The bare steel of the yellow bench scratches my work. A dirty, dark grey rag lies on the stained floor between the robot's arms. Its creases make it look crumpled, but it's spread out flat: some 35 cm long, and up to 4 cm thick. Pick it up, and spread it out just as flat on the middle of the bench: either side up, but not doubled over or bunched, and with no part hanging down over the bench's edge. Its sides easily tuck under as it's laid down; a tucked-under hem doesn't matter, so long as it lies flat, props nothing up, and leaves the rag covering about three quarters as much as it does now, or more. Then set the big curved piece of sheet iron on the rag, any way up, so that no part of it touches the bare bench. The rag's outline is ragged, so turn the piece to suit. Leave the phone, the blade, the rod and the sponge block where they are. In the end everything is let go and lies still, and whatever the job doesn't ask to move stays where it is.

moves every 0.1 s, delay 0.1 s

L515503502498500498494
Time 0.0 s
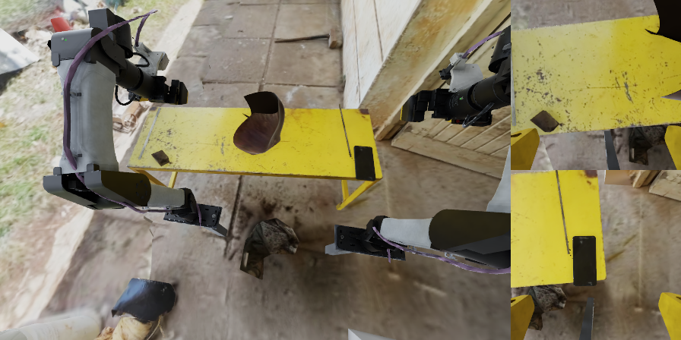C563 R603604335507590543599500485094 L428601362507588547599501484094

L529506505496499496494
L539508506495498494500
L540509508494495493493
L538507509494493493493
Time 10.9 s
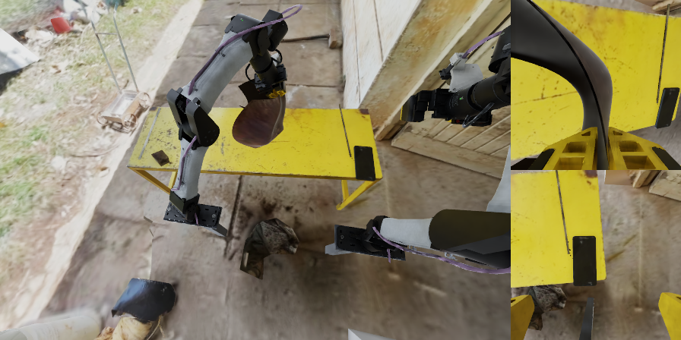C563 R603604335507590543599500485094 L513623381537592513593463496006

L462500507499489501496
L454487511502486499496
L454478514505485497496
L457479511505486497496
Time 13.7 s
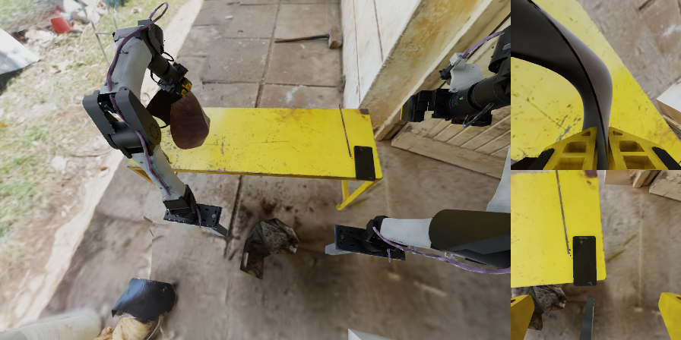C563 R603604335507590543599500485094 L425626397515593533565466568006

L457509511499487501496
L458513511499487501496
L464515508499488501496
L475521507499492501496
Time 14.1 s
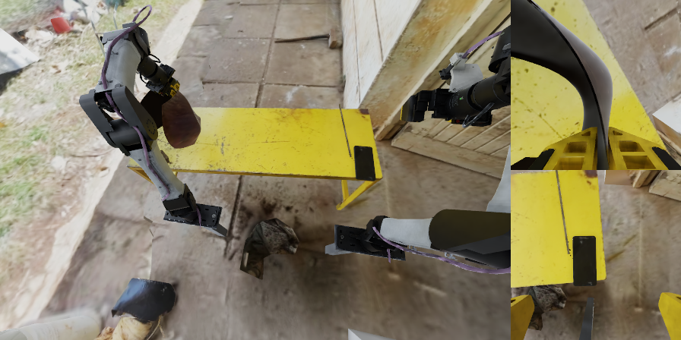C563 R603604335507590543599500485094 L412628400511593534556466575006

L486524505499495501496
L494528503499496501496
L495525502499497501496
L496515503500497501496
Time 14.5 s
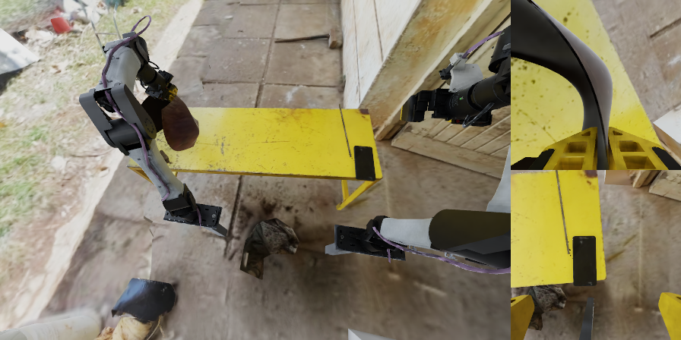C563 R603604335507590543599500485094 L408636401509594533554467578006

L495507504501497501496
L495506504501497501496
L496510501
L497512499
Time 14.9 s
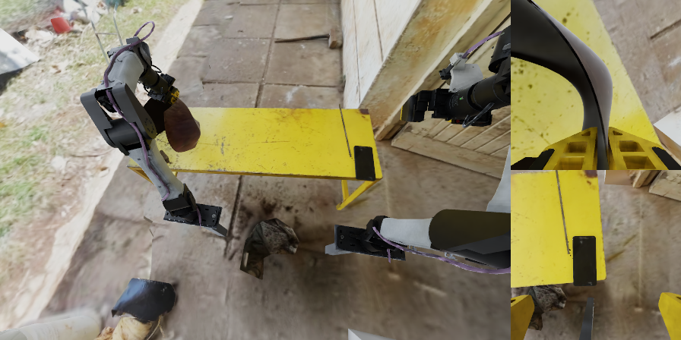C563 R603604335507590543599500485094 L408639402509593535553466578006

L497512499
L497510500
L497507500
L497504500
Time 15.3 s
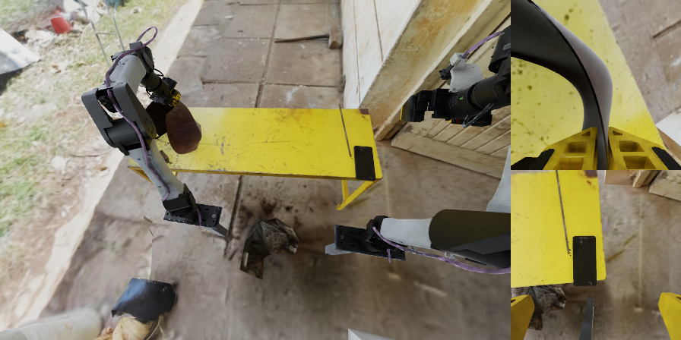C563 R603604335507590543599500485094 L408642402509594534553467578006

L497502500
L497501499
L497502499
L497502498
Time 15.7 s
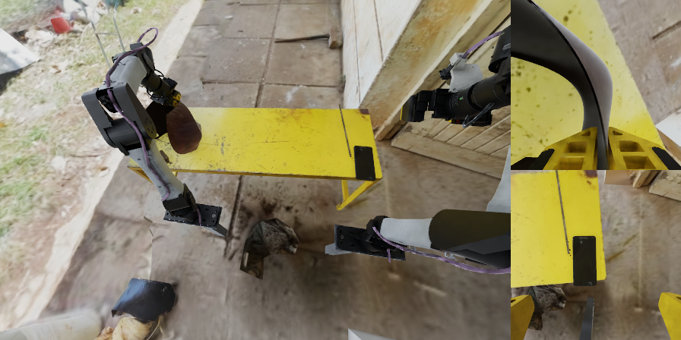C563 R603604335507590543599500485094 L408642402508594534553467578006

L497502498
L498502498
L498501499
hold
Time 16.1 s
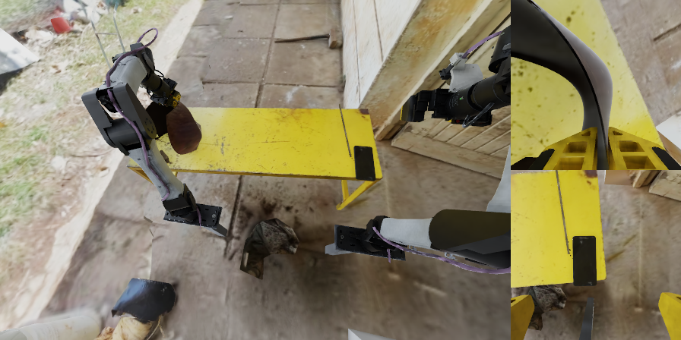C563 R603605335507590543599500485094 L407643402507594534552467579006

hold
hold
L500500499500500500531
L500500499500500500531
L500500499500500500522
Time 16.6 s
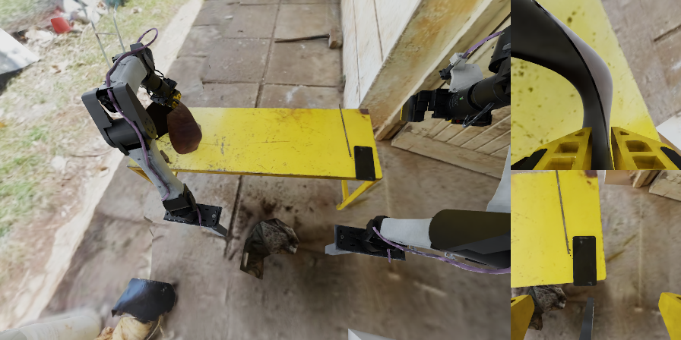C563 R603605335507590543599500485094 L407643402507594534552467579024

hold
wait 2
L499479491499500500505
L498456483499500500505
L512446470499504501500
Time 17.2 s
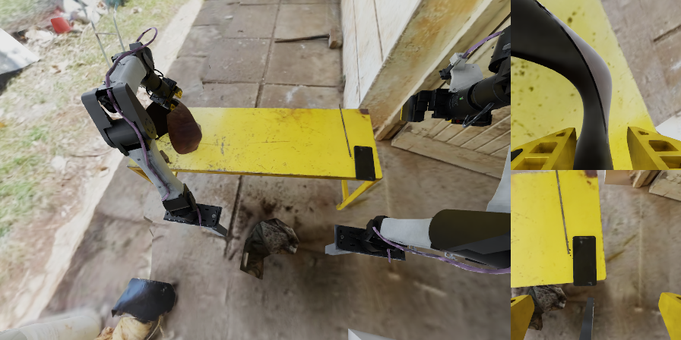C563 R603605335507590543599500485094 L407641401507594534551467579039

L527445459499508501500
L527469462496508501500
L520491475494506500500
L509509489493504499500
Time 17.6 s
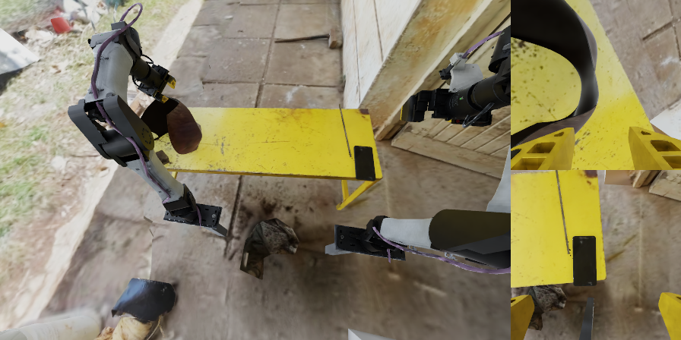C563 R603605335507590543599500485094 L412622392507592539555464576040

L503515495493503499500
L502514497494503500500
L502514498494502500500
L502512499495502500500
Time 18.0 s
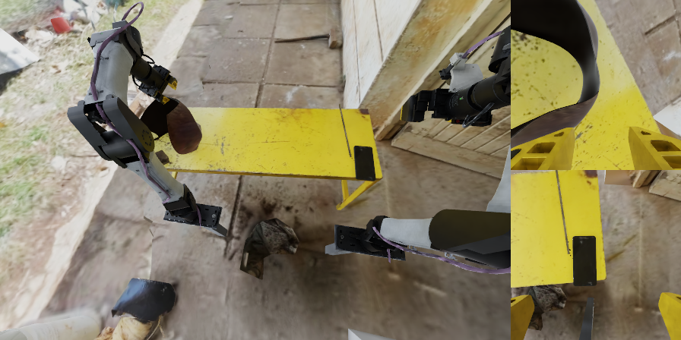C563 R603605335507590543599500485094 L413622391507593536556466576040

L502509500496501500500
L501504500
hold
hold
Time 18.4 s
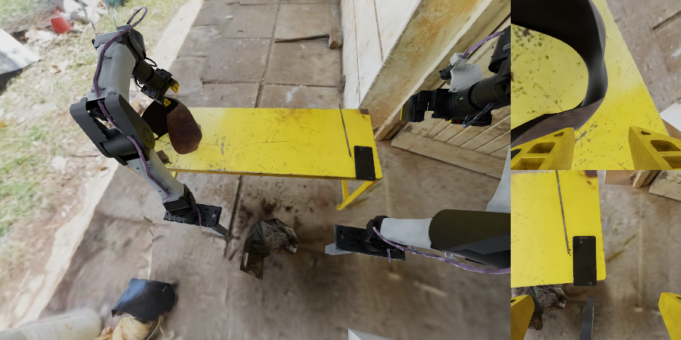C563 R603605335507590543599500485094 L413625390508594532556469577040

hold
L500498501
L500498501
L500498501
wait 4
R494501499499496499500 L512496492501503500500
R487502498498492498500 L523494482500506500500
R483503497498489497500 L533492473500508501500
R484503496498489497500 L527491474500506501500
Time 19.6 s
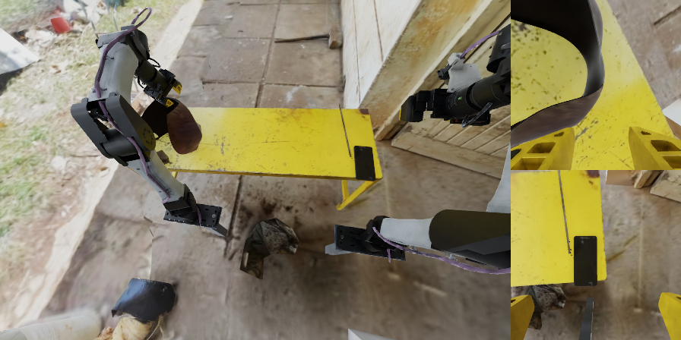C563 R601605335506590543599499488094 L417625388509595531559470575040

R484502494497489496500 L525492473500506501500
R483501493498488495500 L527496472499506500500
R479502492497486495500 L531500468497506501500
R485502492498489496500 L525499473498505500500
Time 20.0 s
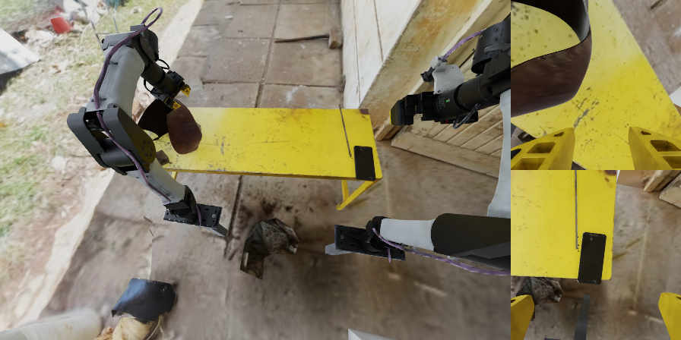C563 R596606335503591542600497500094 L427623381511595530567470568040

R486502492497489495495 L525498474499504500500
R485503492497489495495 L525500472499504500500
R481503492497486495500 L531502468498505501500
R486502492498489496500 L525501474498504500500
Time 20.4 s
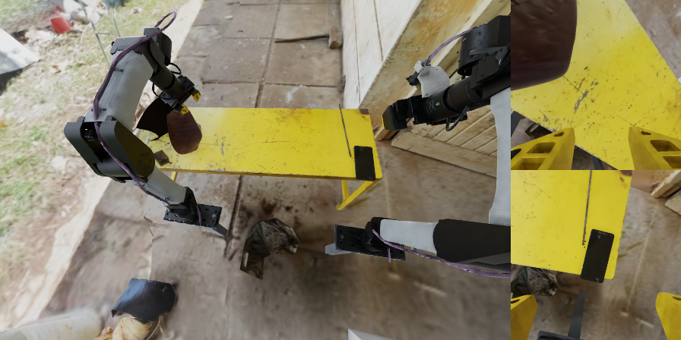C563 R590606334500591540599494512090 L437622374513595529573472562040

R486502491498489495500 L523501474498503500500
R485503491498488495500 L523502473498503500500
R481504491497486495500 L529503468498504501500
R487503492497489496500 L523501473498503500500
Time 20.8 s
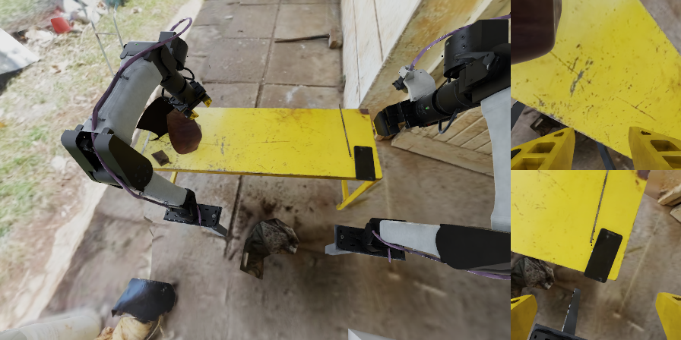C563 R584607333498592539596491526090 L449622366515595526579473554040

R486504491497489495500 L520502473499503501500
R485506491497488495500 L519505471498503502500
R481507490497485494500 L524507466498505502500
R487505490498488495500 L519505472498503501500
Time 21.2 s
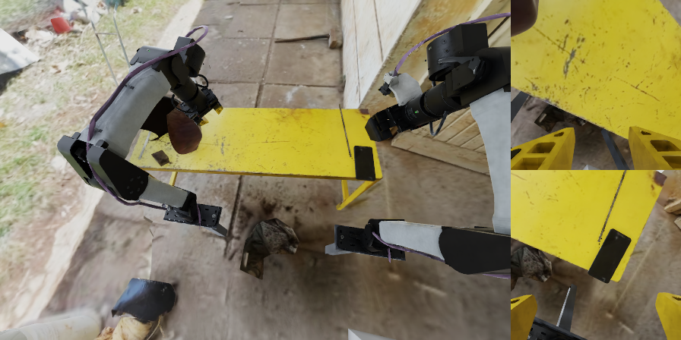C563 R579608332496593537592489537090 L457622359516596525583474548040

R487505489498488495494 L515507472498502502500
R486507489498487494494 L515509470498503503500
R481509488497485494500 L519512463498505504500
R486507490497488495500 L513509470498504502500
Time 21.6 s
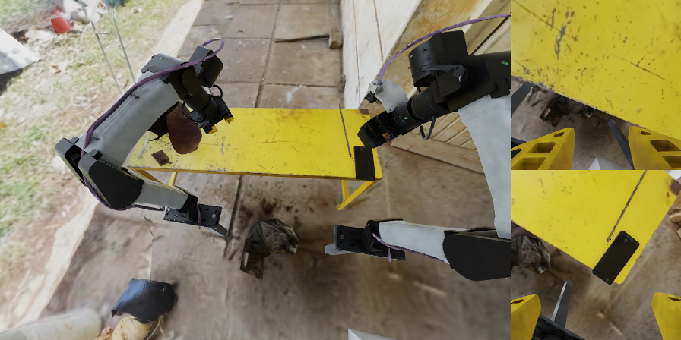C563 R573610330495594534586487549084 L466623350517596522588476540040

R488508490498488495500 L510510471498503503500
R488510489497487494500 L509511470498503504500
R484513487497485494500 L513515462498506505500
R488509490498488495500 L509512470498504503500
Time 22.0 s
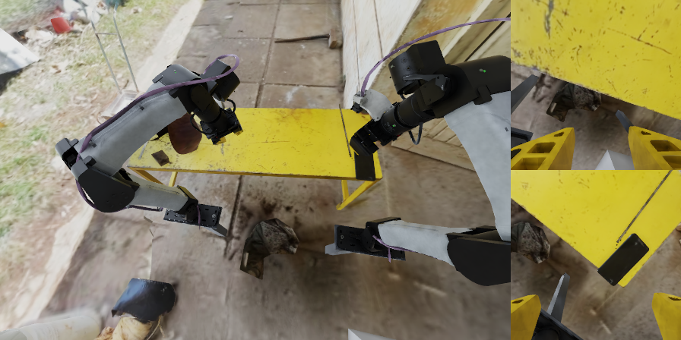C563 R567614327494595530577486563084 L474626338516597518593479529040

R489509490498488495494 L505513471499503503500
R488510489499488495494 L504514470499503504500
R484513487498485495500 L507518462499506505500
R489510489498488496500 L505514471499504504500
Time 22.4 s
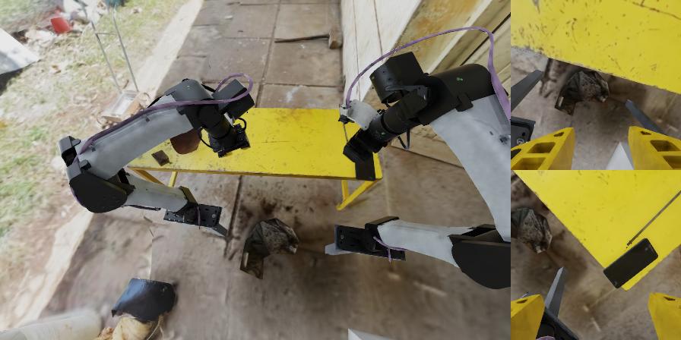C563 R563618325494596526569485571079 L478629329514598516596482522040

R489510491499488496500 L502515473499503504500
R488513490498488496500 L502517472499503504500
R484516487497485495500 L503521465498505505500
R489512489498488496500 L502516472499503503500
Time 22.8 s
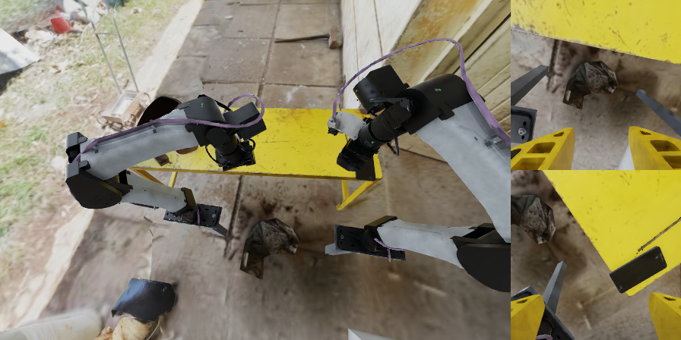C563 R557623321493597521557486581079 L481634316511599512599488510040

R489512490498488496494 L502516473499503503500
R489514489498487496494 L502518471499504504500
R485517487497485496500 L503522465498506505500
R489514490498488497500 L501520473498504505500
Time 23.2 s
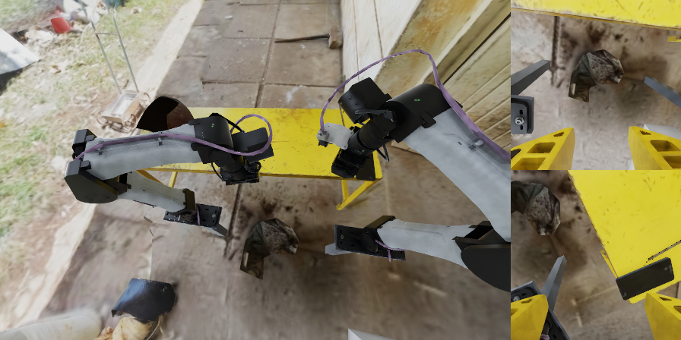C563 R553626318493598518547487587073 L484638307510599510599490502040

R489515490498487497500 L501522474498503505500
R488518489497486497500 L502523472497503504500
R485522486496484496500 L502526465497505505500
R489517490497487497500 L501521473497503504500
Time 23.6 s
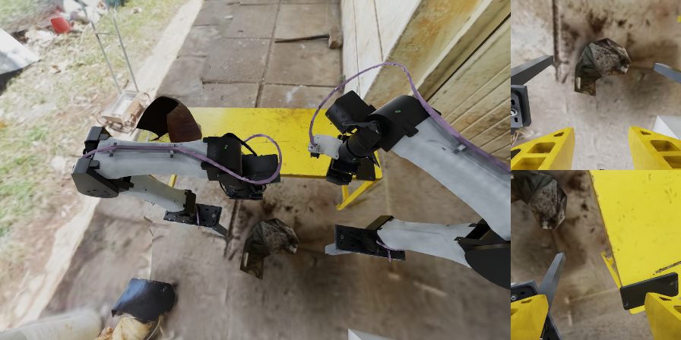C563 R549631315493599515534488593073 L486643297507599508600494492040

R489519490497487497493 L500523473496502504500
R488523490497485497493 L500526472496502504500
R486529486497483496500 L499531466496504505500
R485533486497481496500 L499534463495504505500
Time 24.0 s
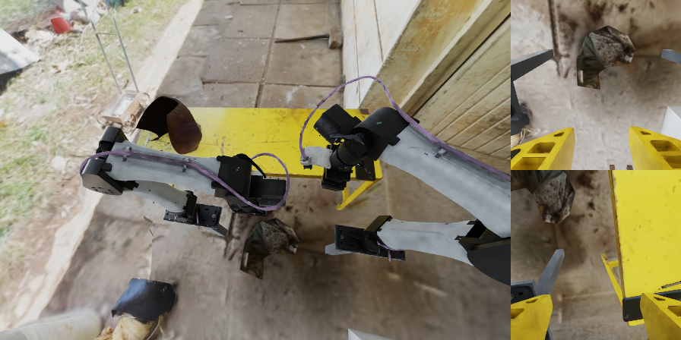C563 R545638312494599512521489597066 L488650288504600505599497485040

R486534486497481497500 L499535465495503504500
R486533488497481498500 L499535468495502504500
R486535488497481498492 L498536469495501504500
R486537487498480499492 L497537470495500504500
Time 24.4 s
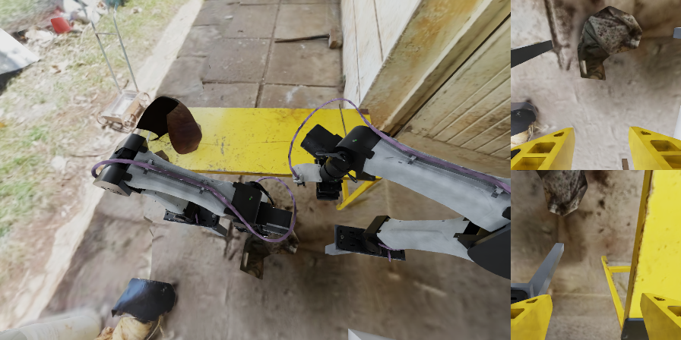C563 R541649307497600508502492600064 L488660276500600502597500476040

R487538487498481499500 L495537472495500503500
R488539487498481499495 L494539473495499503500
R487540488498481499495 L493540475495499503500
R488542488498480499500 L493540476496498503500
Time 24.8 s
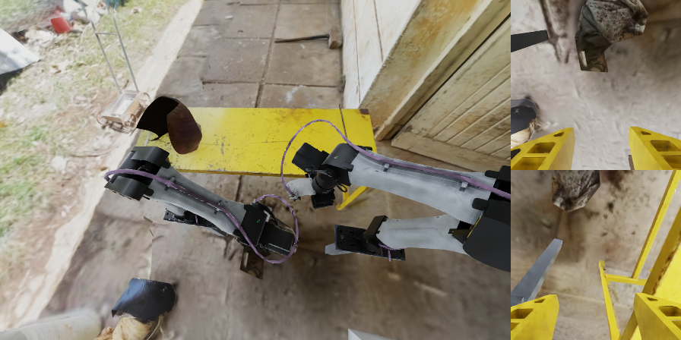C563 R539661303498600505484495599055 L488671267497600499596502472040

R489543488498481500500 L493540477496497504500
R489543489499481501500 L493540478496497503500
R489543489499481501500 L492541480496496503500
R490532492499485501500 L492531486497496503500
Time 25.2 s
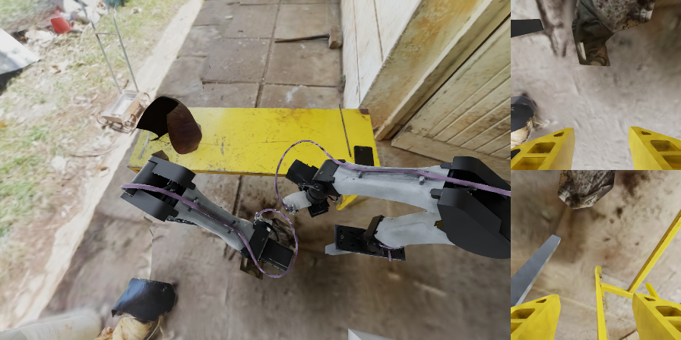C563 R537675299501600503466498594054 L487683260494600496596504471040

R491532492499486501493 L492531487497496503500
R492534490499486502493 L493533487496496503500
R494542486498484501500 L490540486497497504500
R496534488498487500500 L489533490498497504500
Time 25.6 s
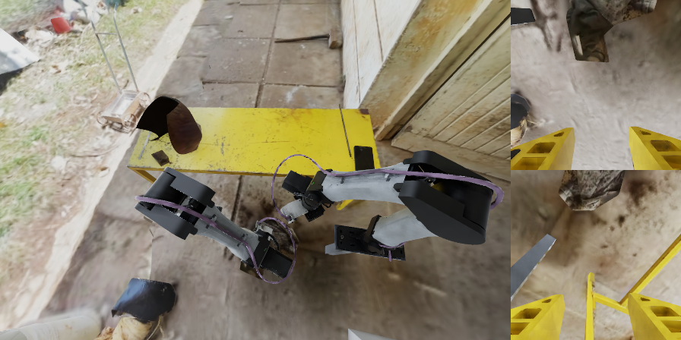C563 R535686297501600502454498589048 L487693255494600494596504471040

R493533490499487501500 L490532490497496504500
R492534490499487503500 L492533490497496504500
R495542487498486502500 L491540489497496505500
R498533488498488501500 L491532491498496504500
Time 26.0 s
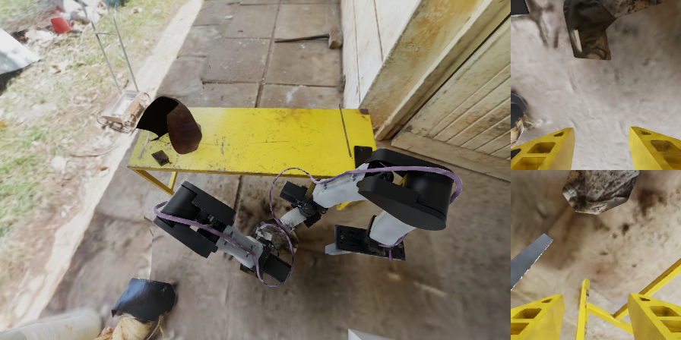C563 R534698294501600501444499583048 L486704252491599493596507472040

R495533489499489502495 L496530489497496503500
R493534489499488503495 L499530488496495502500
R496542486498488502500 L498538488496495503500
R500533487498490501500 L494531492497496503500
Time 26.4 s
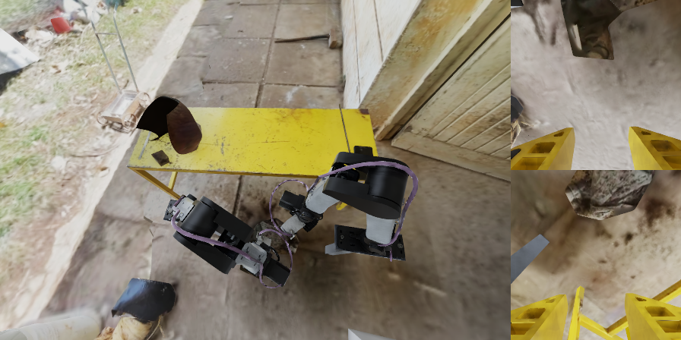C563 R534710291501600501435500576043 L486715248489599491596508473040

R498532489499490503500 L494531493497496504500
R496534489499490504500 L497531492497495503500
R499542486498489503500 L497538492497495504500
R500533487498491502500 L493531495498496504500
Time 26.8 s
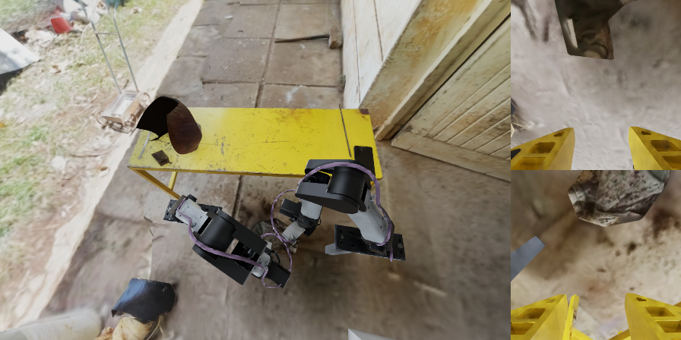C563 R535721288500600500429500570043 L486726246488599489596509475040

R495532489499492504500 L492531497498495505500
R492534490499492505500 L494532496498495505500
R496542487499491504500 L495539496498495505500
R501533487498492502500 L491531499499495505500
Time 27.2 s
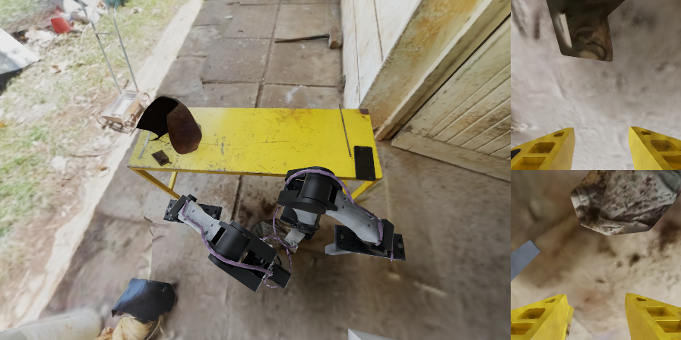C563 R534735285498600500423498564043 L488738243487598487597510477040

R500532487499492503500 L490531500499495506500
R499534487498492503500 L491532499499495506500
R501542485498491503500 L493539497498494506500
R505532486498492501500 L489531501499495506500
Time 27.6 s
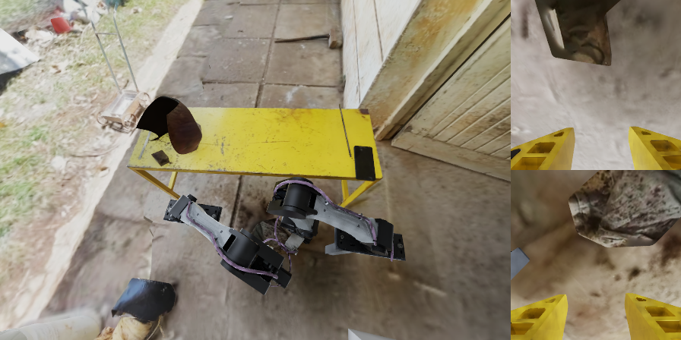C563 R534745282495600500420496559043 L488747242486598485597510479040

R504531486498492501500 L487531502499495507500
R502534486498492502500 L488532501499495507500
R503541485498492502500 L490538499499494507500
R509533485498493499500 L487531501500495507500
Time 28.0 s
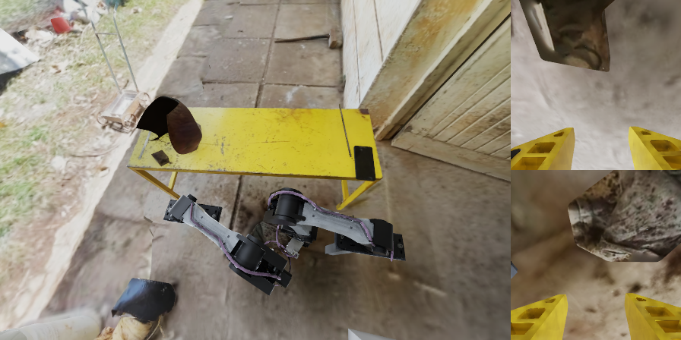C563 R533756279492600500416493554043 L489758240485597483597512481040

R509527487498493499500 L485526503500495507500
R506523489498494500500 L486522504500495507500
R507523489498495500500 L487521503500496507500
R511520489498495498500 L485519504500496507500
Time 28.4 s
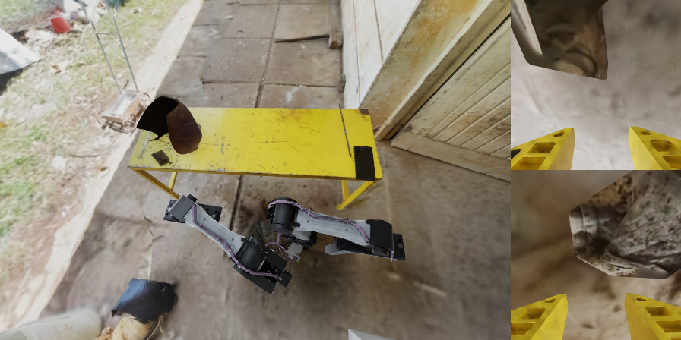C563 R533765277490600500413491549043 L490767239484597482598512483040

R511516489497495497500 L483515506501496507500
R510514491498496498500 L482512507501496508500
R510512491498496498500 L483511507501497508500
R513512491498496497500 L483511507501497508500
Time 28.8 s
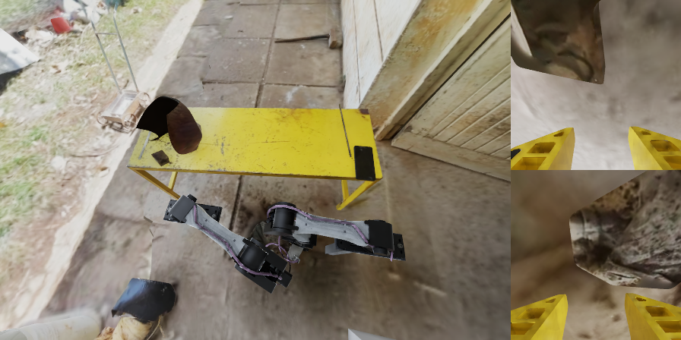C563 R533770276489599500412490546043 L490772238484597481598513484040

R513512491497497496500 L481510508502497508500
R512512491497497497500 L480511509502497508500
R512509492498497497500 L479509510502497508500
R514506492498497496500 L480506510502497508500
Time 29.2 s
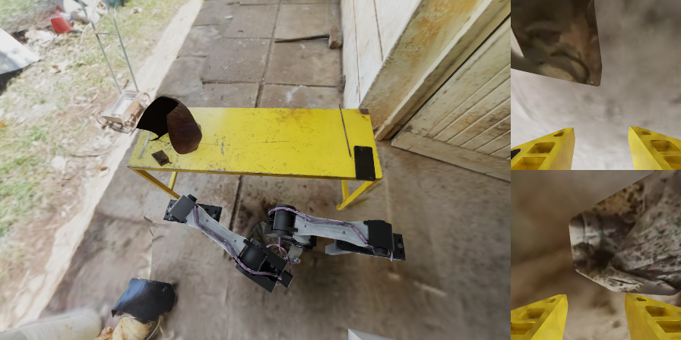C563 R533773275488599499411490545043 L491774238485597480598512484040

R513504493498498496500 L480503509502497508500
R512503494498498496500 L482502508502497508500
R512503494498498496500 L482502508502497507500
R512503494498498496500 L482503509502497507500
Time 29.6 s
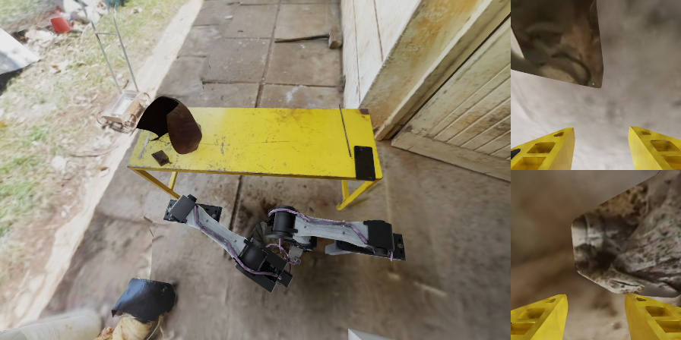C563 R533773274488599499411490544043 L490775238484597480598513485040

R512503494498498496500 L482503509502498507500
R511502495498499497500 L484502508502499506500
R507501497 L489501506501499504500
R503500499 L496500503
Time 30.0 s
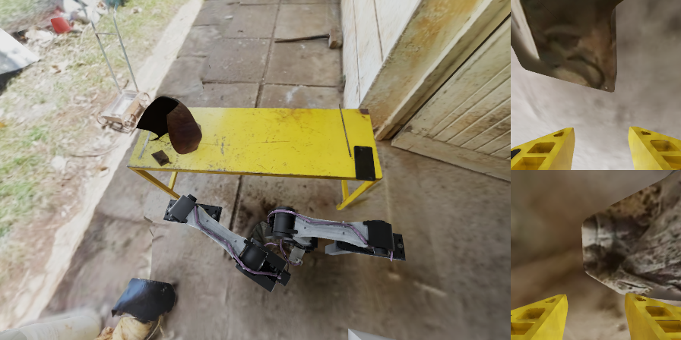C563 R536774273491600498410493543043 L486776239479596481597519487040

hold
L503500499
L503500500
L503500500
L503500500
L503500499
